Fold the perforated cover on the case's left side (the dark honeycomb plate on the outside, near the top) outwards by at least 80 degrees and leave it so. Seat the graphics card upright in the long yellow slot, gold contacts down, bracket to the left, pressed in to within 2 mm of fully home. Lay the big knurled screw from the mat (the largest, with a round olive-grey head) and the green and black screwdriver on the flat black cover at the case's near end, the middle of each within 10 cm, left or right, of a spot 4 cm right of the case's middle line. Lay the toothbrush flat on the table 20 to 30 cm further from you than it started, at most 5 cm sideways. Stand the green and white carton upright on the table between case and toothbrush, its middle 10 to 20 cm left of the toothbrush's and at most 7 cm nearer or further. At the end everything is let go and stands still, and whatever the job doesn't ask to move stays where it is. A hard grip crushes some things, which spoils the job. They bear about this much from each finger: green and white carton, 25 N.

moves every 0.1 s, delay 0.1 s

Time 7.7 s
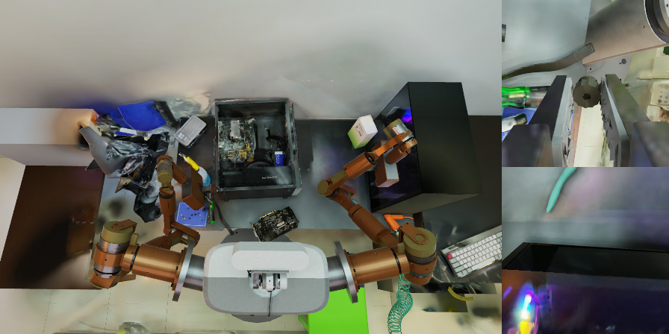C572 R623784333499600497500503600084e576775315 L458798306544583466515456412011e422803280

L546486516503510501500e511486535
L557483516505512502500e515480543
L563482515505513504500e519473549
L566484511506513508500e522465553
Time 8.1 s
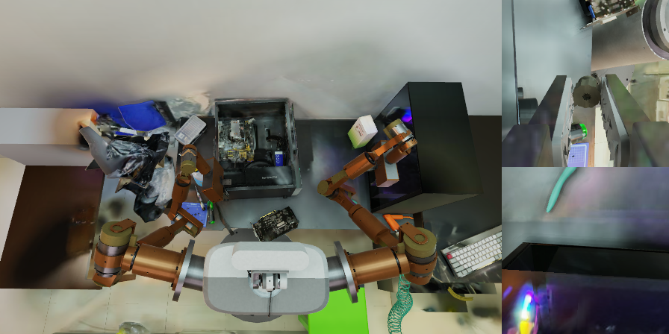C572 R623784333499600497500503600084e576775315 L479792312537586464502460408011e427796295

L566488508507511510500e524459554
L563494507508509512500e525453551
L557500510510505514500e527447548
L549505514512502515500e527444542
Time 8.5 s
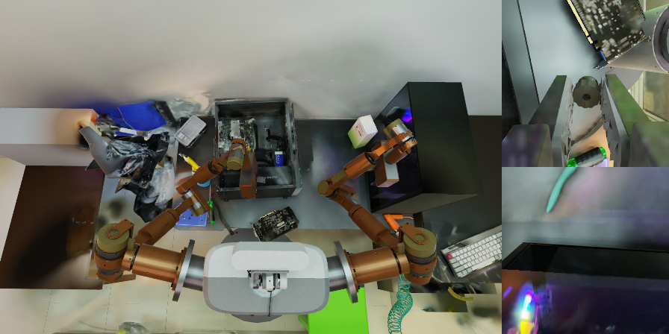C572 R623784333499600497500503600084e576775315 L507789316517593469494469405011e438778317

L541509521513498515500e526443536
L532510528513495513500e524444529
L525509533514493511500e521448522
L518506536514493509500e519454516
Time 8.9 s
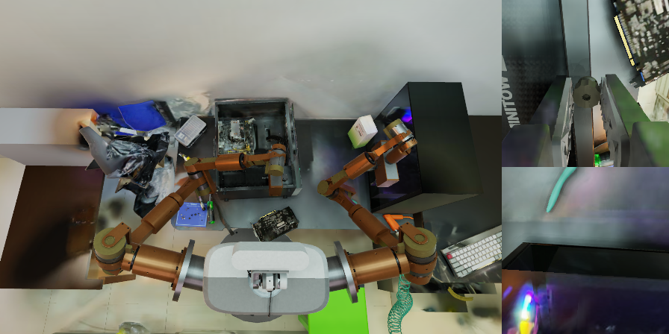C572 R623784333499600497500503600084e576775315 L522792323500599484501484401011e447758330

L512504534511493507500e515463511
L508501527509494504500e511472507
L505499517506497502500e506484504
L502499507e503494501
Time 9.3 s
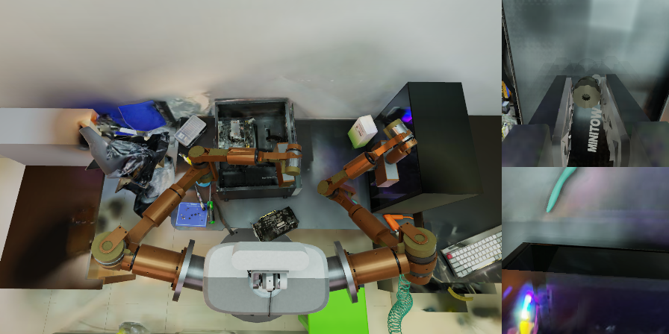C572 R623784333499600497500503600084e576775315 L529794337490600501512502401011e454741335

hold
hold
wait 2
L500503500
L500507500
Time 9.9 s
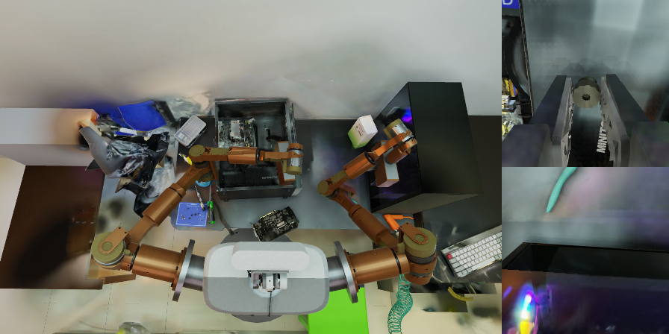C572 R623784333499600497500503600084e576775315 L529794338490599502513504401011e454740336

L500508500
L500508500e496488507
L500508500e495485509
L499506501
